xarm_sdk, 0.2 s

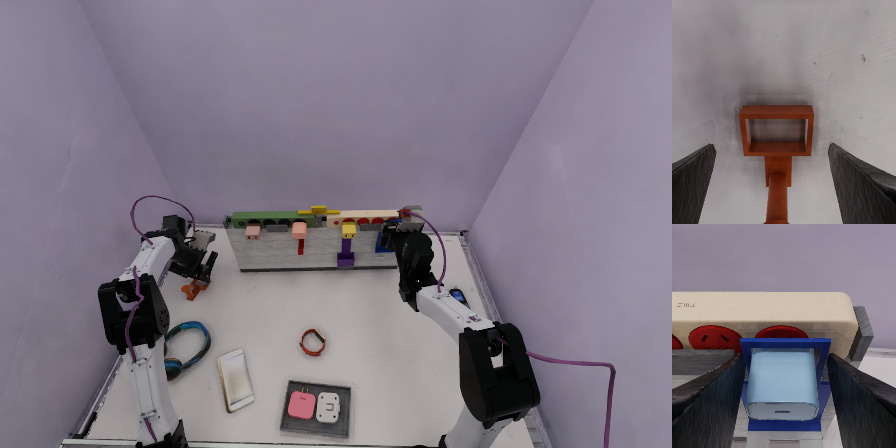R 549 -210 260, 100 7 1, 7 -100 1, 56. L 493 430 41, 32 -8 -94, -28 -96 -2, 80. Camera -46 -24 880, 69 -1 -72, 1 -100 3
right.set_servo_cartesian([549.5, -210.1, 259.7, 53.6, -89.2, 130.4])
right.set_gripper_position(548)
left.set_servo_cartesian([492.6, 430.3, 40.6, -179.0, -19.1, -16.5])
left.set_gripper_position(778)

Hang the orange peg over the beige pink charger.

right.set_servo_cartesian([548.8, -209.7, 255.5, 121.5, -89.2, 62.3])
right.set_gripper_position(153)
left.set_servo_cartesian([492.5, 430.3, 40.4, -179.0, -19.1, -16.5])
